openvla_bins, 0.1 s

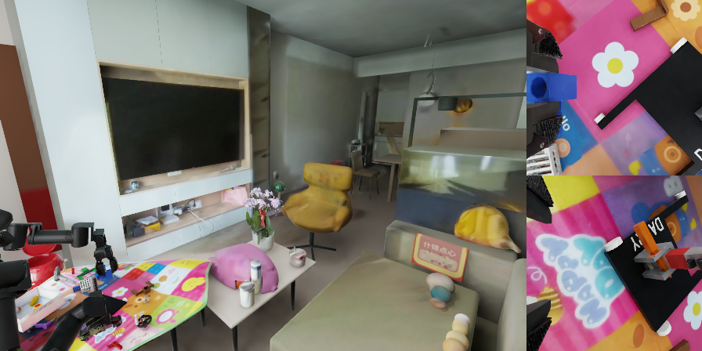R -755 737 1147, -34 68 65, 81 -14 57, 82. L -915 574 1442, 4 96 27, -87 17 -46, 32. Camera 1021, 0 -97 -24

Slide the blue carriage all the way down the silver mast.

128 128 128 128 128 128 255 129 117 122 120 131 118 0
